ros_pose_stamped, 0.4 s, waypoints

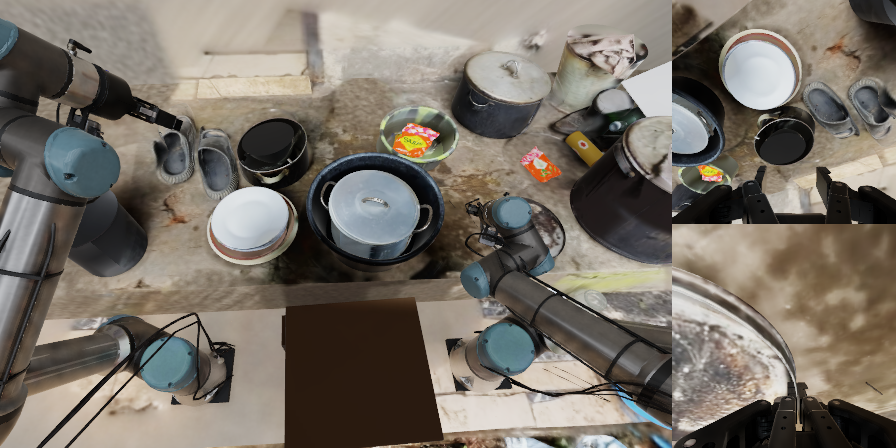R 410 -476 28, 53 -24 -82, 42 91 0, 4. L 400 343 440, 50 -29 -82, 50 87 0, 55. Camera -168 17 906, 54 -2 -84, -4 -100 0
right_pose: {position: {x: 0.4098, y: -0.4761, z: 0.0283}, orientation: {x: 0.204, y: 0.931, z: -0.063, w: 0.296}}
right_gripper: {position: 0.0044}
left_pose: {position: {x: 0.4002, y: 0.3430, z: 0.4395}, orientation: {x: 0.244, y: 0.922, z: -0.079, w: 0.292}}
left_gripper: {position: 0.0549}

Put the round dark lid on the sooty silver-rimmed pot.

right_pose: {position: {x: 0.3947, y: -0.4740, z: 0.1134}, orientation: {x: 0.203, y: 0.931, z: -0.066, w: 0.296}}
right_gripper: {position: 0.0001}
left_pose: {position: {x: 0.4002, y: 0.3430, z: 0.4393}, orientation: {x: 0.244, y: 0.922, z: -0.078, w: 0.292}}
left_gripper: {position: 0.0543}
